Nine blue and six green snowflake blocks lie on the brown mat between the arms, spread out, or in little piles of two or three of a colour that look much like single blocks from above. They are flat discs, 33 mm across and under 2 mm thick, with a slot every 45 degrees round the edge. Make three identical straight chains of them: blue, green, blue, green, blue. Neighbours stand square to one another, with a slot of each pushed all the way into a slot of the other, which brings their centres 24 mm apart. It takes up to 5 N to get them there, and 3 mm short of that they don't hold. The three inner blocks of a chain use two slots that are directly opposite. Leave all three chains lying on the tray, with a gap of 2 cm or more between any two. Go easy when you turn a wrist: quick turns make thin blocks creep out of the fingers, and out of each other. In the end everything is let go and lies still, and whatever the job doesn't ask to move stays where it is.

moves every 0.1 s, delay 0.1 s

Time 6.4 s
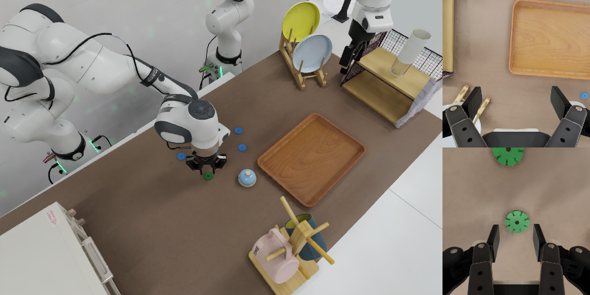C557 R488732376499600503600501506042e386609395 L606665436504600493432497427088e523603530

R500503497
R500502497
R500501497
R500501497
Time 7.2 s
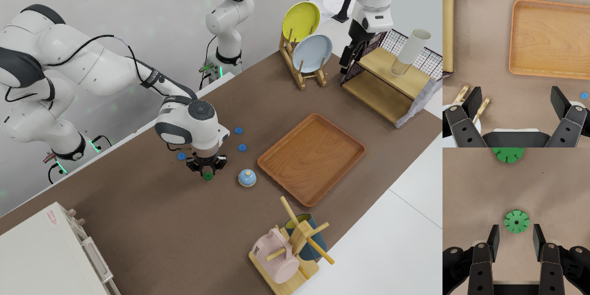C557 R488734376499600501600501507042e387610395 L606665436504600493432497427088e523603530

hold
hold
hold
hold
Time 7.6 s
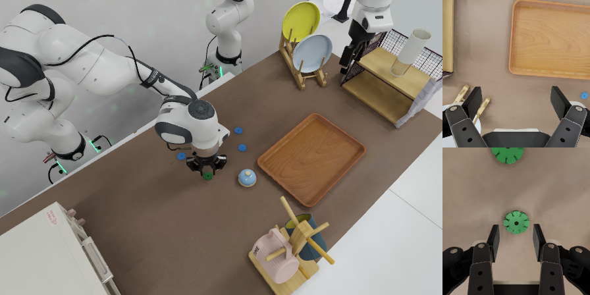C557 R488734376499600501600501506042e387610395 L606665436504600493432497427088e523603530

R500501499
R500502499
R500503500
R500503500
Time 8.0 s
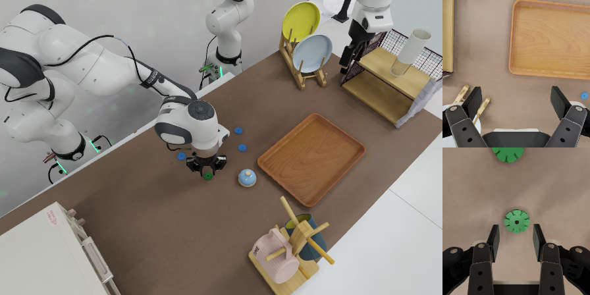C557 R488734376499600501600501506042e387610395 L606665436504600493432497427088e523603530

R500504500
R501504500
R501504500
R501504500
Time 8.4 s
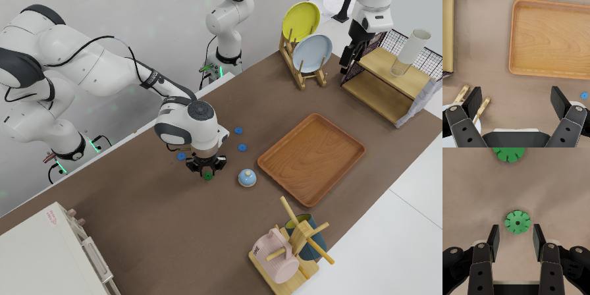C557 R488734376499600501600501506042e387610395 L606665436504600493432497427088e523603530

R501504500
R501504500
R501504500
R501504500
